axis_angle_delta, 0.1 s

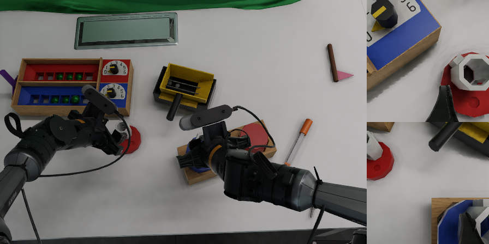R 242 -12 150, 54 23 -81, 29 -95 -8, 32. L 305 196 87, 38 -32 -86, -65 -76 0, 55. Camera -13 15 858, 39 2 -92, -4 -100 -4

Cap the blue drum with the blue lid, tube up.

right position: 0.0 -0.2 -0.4; rotation: -0.95 0.03 0.32 0.7; gripper: 1.9
left gripper: 5.6
